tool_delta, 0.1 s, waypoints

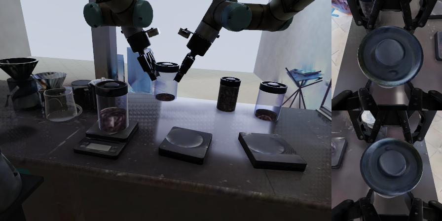R 58 193 794, -46 88 7, 14 0 99, 60. L -34 198 809, 45 89 -7, -14 -1 -99, 61. Camera 334, 2 39 92, 100 -5 0

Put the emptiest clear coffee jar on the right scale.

R475475481500501500499 L535526514500501501499
